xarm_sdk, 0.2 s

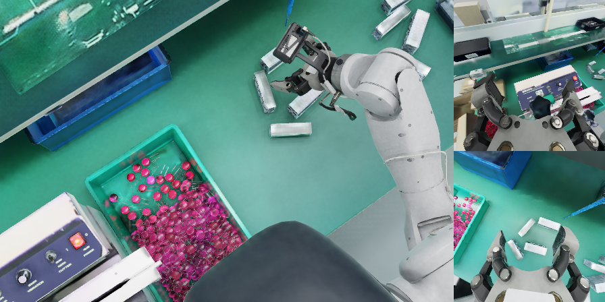R 455 -333 196, 69 31 -65, 40 -91 0, 101. L 355 449 490, 90 -35 -25, -37 -93 0, 121. Camera 181 6 1281, 17 -12 -98, -58 -82 0
right.set_servo_cartesian([455.3, -332.8, 196.1, -179.8, -49.1, 23.7])
right.set_gripper_position(712)
left.set_servo_cartesian([355.1, 448.7, 489.5, 179.4, -75.5, -20.9])
left.set_gripper_position(850)

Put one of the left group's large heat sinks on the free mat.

right.set_servo_cartesian([473.6, -348.6, 188.0, -184.0, -39.7, 40.6])
right.set_gripper_position(530)
